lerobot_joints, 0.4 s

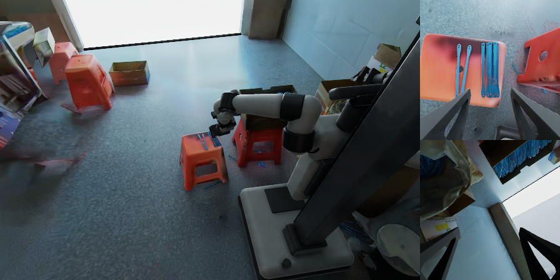R joints 48 67 125 -141 26 -40 -85, 283 -261 803, 77 3 -64, 33 84 43, 89. L joints -70 45 -111 -73 123 -1 17, 437 347 404, 48 12 -87, 25 -97 0, 60. Camera -487 498 1375, 67 -8 -74, -12 -99 0
{"right_j1.pos": 48.3, "right_j2.pos": 67.3, "right_j3.pos": 125.4, "right_j4.pos": -141.3, "right_j5.pos": 25.9, "right_j6.pos": -39.7, "right_j7.pos": -85.3, "right_grip.pos": 99, "left_j1.pos": -69.8, "left_j2.pos": 45.3, "left_j3.pos": -110.6, "left_j4.pos": -73.4, "left_j5.pos": 122.7, "left_j6.pos": -1.0, "left_j7.pos": 16.7, "left_grip.pos": 67}

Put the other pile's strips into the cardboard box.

{"right_j1.pos": 48.3, "right_j2.pos": 67.3, "right_j3.pos": 125.4, "right_j4.pos": -141.3, "right_j5.pos": 25.9, "right_j6.pos": -39.7, "right_j7.pos": -85.3, "right_grip.pos": 99, "left_j1.pos": -63.2, "left_j2.pos": 39.6, "left_j3.pos": -107.4, "left_j4.pos": -62.6, "left_j5.pos": 121.9, "left_j6.pos": -0.3, "left_j7.pos": 13.6, "left_grip.pos": 68}
